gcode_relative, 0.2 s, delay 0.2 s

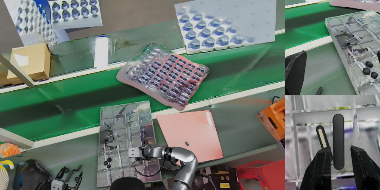R 231 -10 37, 1 46 -89, 100 -4 -1, 22. L 161 288 199, 91 -32 -27, -32 -95 4, 80. Camera 63 -43 1138, 45 -2 -90, -7 -100 -1

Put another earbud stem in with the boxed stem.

T1 G91 G1 X-0.4 Y0.6 Z15.4 A1.6 B0.7 C0.1 S20.7
